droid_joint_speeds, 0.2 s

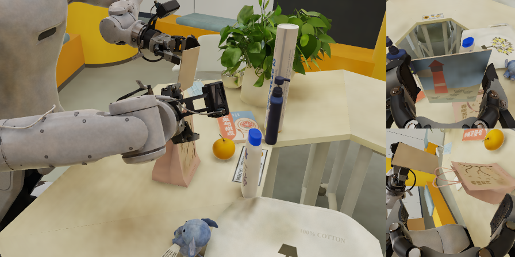R joints -25 -54 37 -70 32 -6 69, 494 -51 295, 0 94 -34, 34 -32 -89, 121. L joints 51 -24 -31 -142 36 57 -13, 435 167 354, 96 -19 -19, -20 -98 -3, 93. Camera 719 -693 656, -26 82 -51, 95 30 0

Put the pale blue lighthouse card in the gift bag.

[0.00, 0.00, 0.00, 0.00, 0.00, 0.00, 0.00, 0.00, 0.85, -1.40, -0.43, 0.19, 2.68, -0.01, -1.57, 0.57]
